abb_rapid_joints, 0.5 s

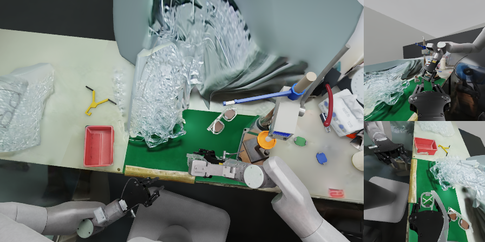R joints 40 42 -64 -109 10 27 46, 333 16 95, 6 68 -73, 96 17 24, 46. L joints 0 65 82 -106 7 -59 51, 220 117 135, 71 -65 26, -68 -74 0, 25. Camera 195 28 1003, 27 8 -96, 30 -96 0
T_ROB_R: MoveAbsJ [40.1,41.8,-64.4,-109.3,9.8,27.3,46.0], vmax, fine, tool0;
T_ROB_R: g_MoveTo 45.8;
T_ROB_L: MoveAbsJ [0.2,65.0,82.5,-106.2,7.1,-58.5,50.8], vmax, fine, tool0;
T_ROB_L: g_MoveTo 24.8;

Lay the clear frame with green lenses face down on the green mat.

T_ROB_R: MoveAbsJ [61.7,22.2,-82.1,-90.0,-2.8,32.6,69.4], vmax, fine, tool0;
T_ROB_R: g_MoveTo 0.0;
T_ROB_L: g_MoveTo 25.6;
